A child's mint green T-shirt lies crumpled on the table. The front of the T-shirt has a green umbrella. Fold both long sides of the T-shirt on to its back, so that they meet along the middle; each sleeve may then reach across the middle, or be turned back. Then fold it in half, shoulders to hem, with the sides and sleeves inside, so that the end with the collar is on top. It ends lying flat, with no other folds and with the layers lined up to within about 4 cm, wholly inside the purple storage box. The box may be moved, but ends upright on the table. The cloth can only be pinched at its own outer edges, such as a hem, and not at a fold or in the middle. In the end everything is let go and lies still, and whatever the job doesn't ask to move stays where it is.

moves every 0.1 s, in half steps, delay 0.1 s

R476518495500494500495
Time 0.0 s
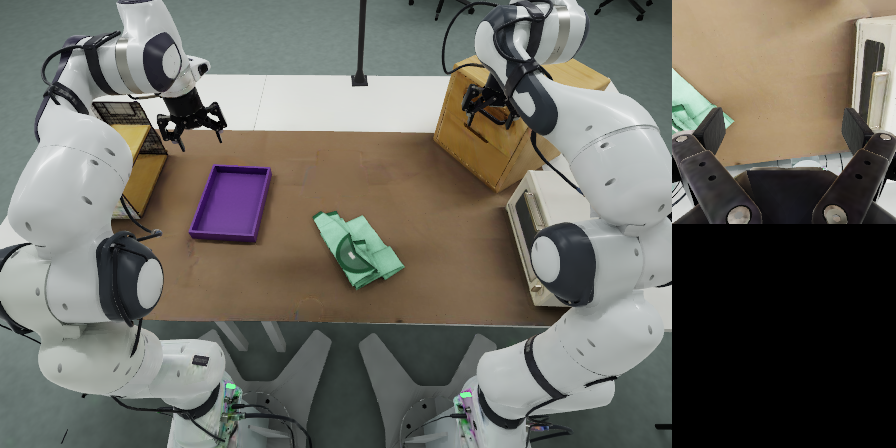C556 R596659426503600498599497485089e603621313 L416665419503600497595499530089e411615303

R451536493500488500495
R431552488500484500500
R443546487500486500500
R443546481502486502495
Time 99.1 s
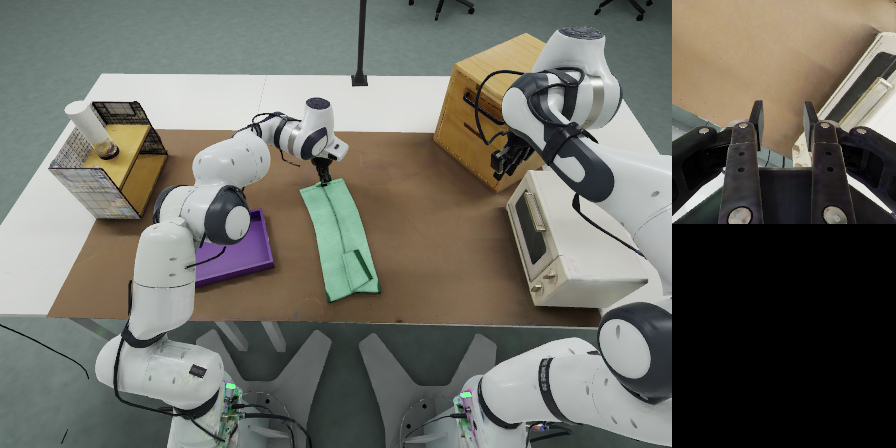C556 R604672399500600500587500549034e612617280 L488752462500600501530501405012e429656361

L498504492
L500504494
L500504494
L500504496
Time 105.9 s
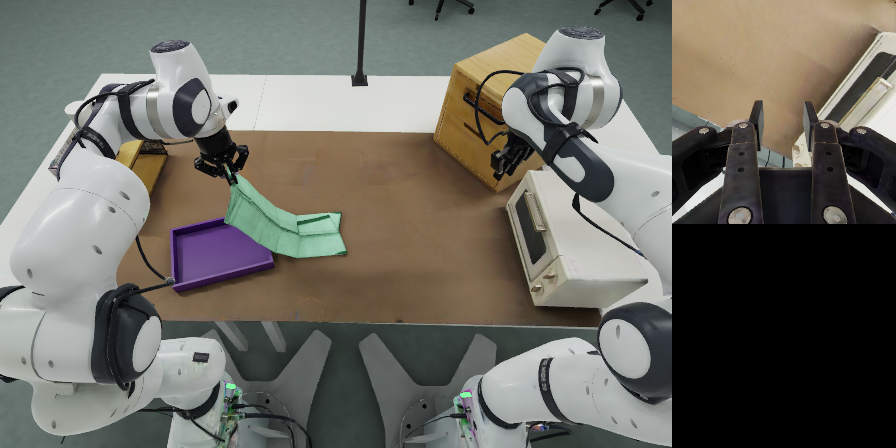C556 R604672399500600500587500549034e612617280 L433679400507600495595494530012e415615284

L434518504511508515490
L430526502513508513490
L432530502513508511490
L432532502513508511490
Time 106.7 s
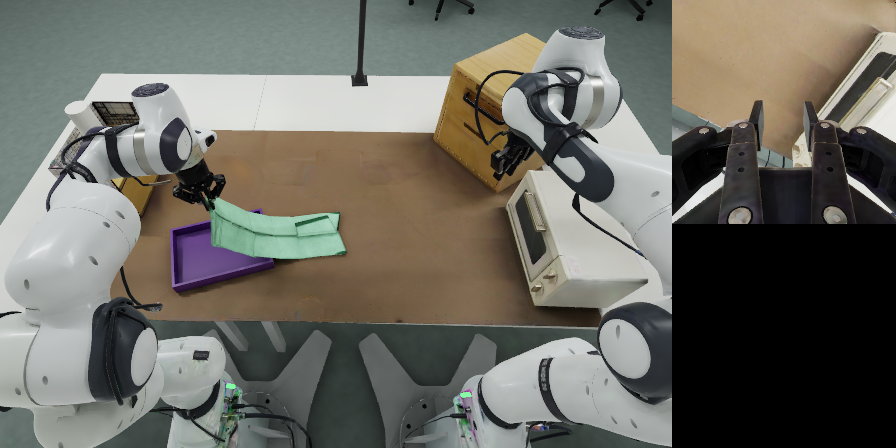C556 R604672399500600500587500549034e612617280 L413698394504600494595498530012e415616278

L440540510513510509490
L443540512513510509490
L445540513513510509490
L445542515511510509490
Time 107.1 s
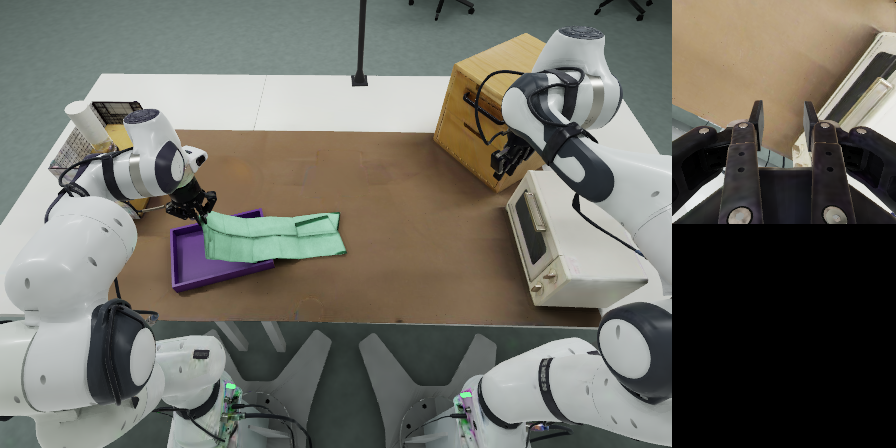C556 R604672399500600500587500549034e612617280 L405711390504600495595497530012e414616277

L447540519511510509490
L447542523511510509490
L447546525511510509490
L450542529511510509490
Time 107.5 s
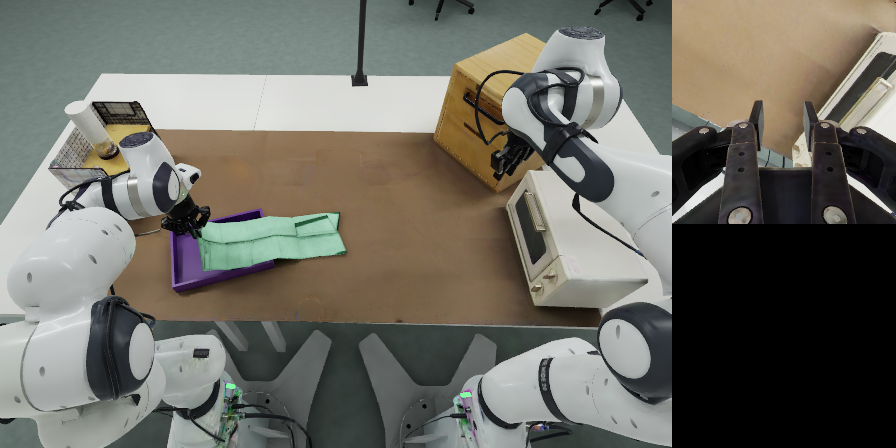C556 R604672399500600500587500549034e612617280 L399722387504600496595497530012e414616278

L452546531509510509490
L452550535509510509490
L460536539509510509490
L462540540507510510490
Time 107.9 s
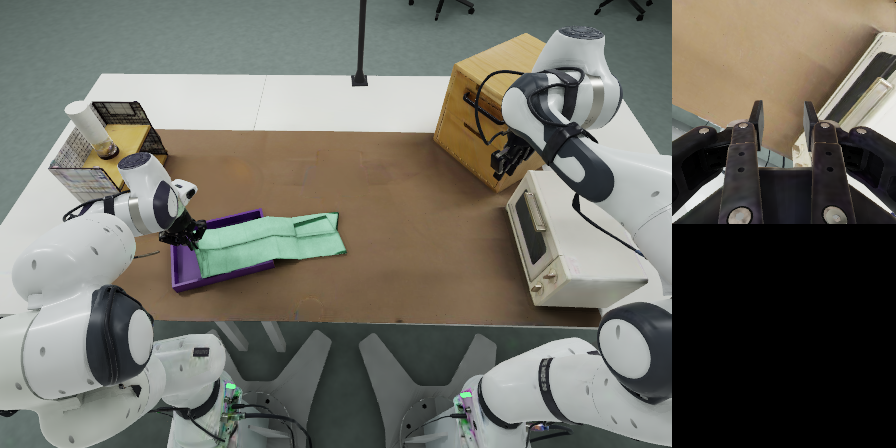C556 R604672399500600500587500549034e612617280 L394733385504600497595497531012e413615280

L463544542507512510490
L463546544507512510490
L465548544507512510490
L469542546506512508490
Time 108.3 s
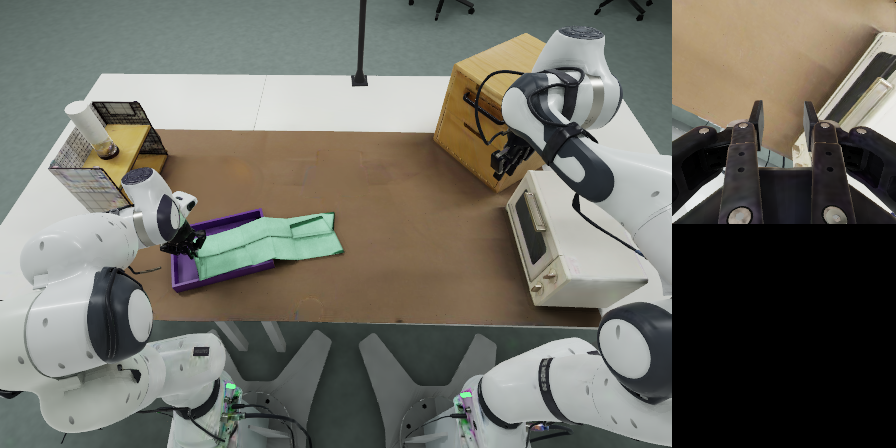C556 R604672399500600500587500549034e612617280 L390745383503600496595498531012e411615287

L473538548506512508490
L477516550508512507490
L481498551508512507490
L485488547506512508520
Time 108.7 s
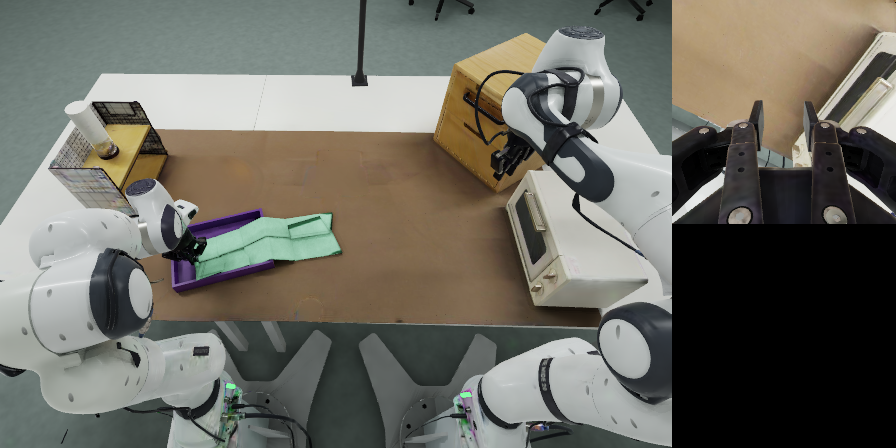C556 R604672399500600500587500549034e612617280 L388751384503600498595498531012e410614293

L487488543504512508520
L487488543504510508520
L488488541504508506512
L492488537502506504500
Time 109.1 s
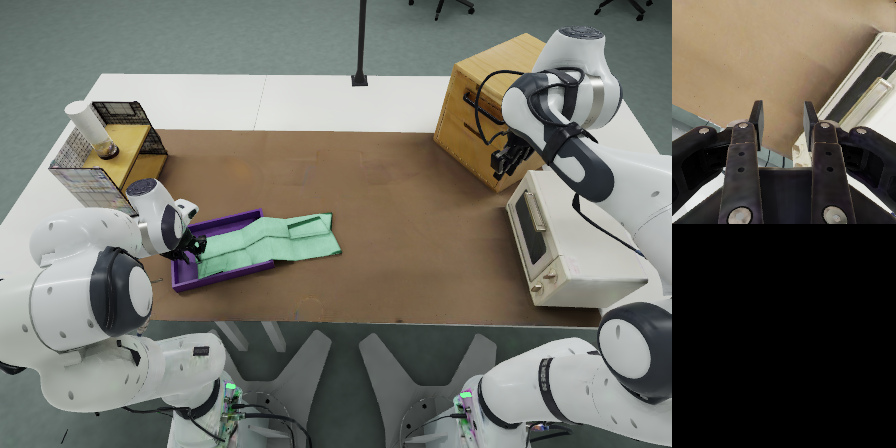C556 R604672399500600500587500549034e612617280 L387751386501600499596500528032e409614294

L496488526
L499490516
L500494506
L500496498
